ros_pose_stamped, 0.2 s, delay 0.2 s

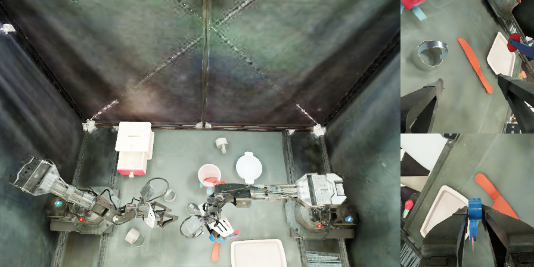R -118 -45 207, -51 4 -86, 72 57 -40, 12. L -30 117 148, 13 -88 -46, -56 -45 70, 61. Camera -220 5 1233, 45 1 -89, 2 -100 0
right_pose: {position: {x: -0.1176, y: -0.0454, z: 0.2073}, orientation: {x: -0.451, y: -0.852, z: 0.106, w: 0.244}}
right_gripper: {position: 0.0121}
left_pose: {position: {x: -0.0298, y: 0.1171, z: 0.1479}, orientation: {x: 0.827, y: -0.219, z: 0.204, w: 0.476}}
left_gripper: {position: 0.0610}

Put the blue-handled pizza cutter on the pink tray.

right_pose: {position: {x: -0.1538, y: -0.0747, z: 0.1637}, orientation: {x: -0.485, y: -0.832, z: 0.199, w: 0.182}}
right_gripper: {position: 0.0000}
left_pose: {position: {x: -0.0296, y: 0.1170, z: 0.1482}, orientation: {x: 0.827, y: -0.219, z: 0.205, w: 0.476}}
